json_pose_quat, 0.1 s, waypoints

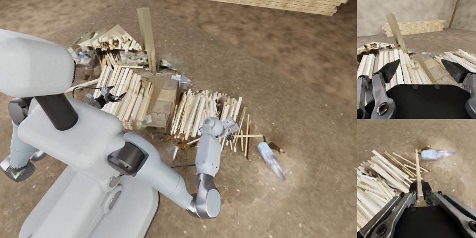R 455 -552 290, 41 -44 -80, -73 -68 0, 12. L 422 222 396, 96 -13 -25, -14 -99 -2, 101. Camera -112 -439 1290, 46 21 -86, 41 -91 0
{"right": {"position": [0.455, -0.552, 0.290], "rotation": [0.129, 0.870, -0.376, 0.293], "gripper": 0.012}, "left": {"position": [0.422, 0.222, 0.396], "rotation": [0.033, 0.787, -0.062, 0.613], "gripper": 0.101}}

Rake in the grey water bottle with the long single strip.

{"right": {"position": [0.455, -0.555, 0.289], "rotation": [0.128, 0.870, -0.373, 0.297], "gripper": 0.000}}
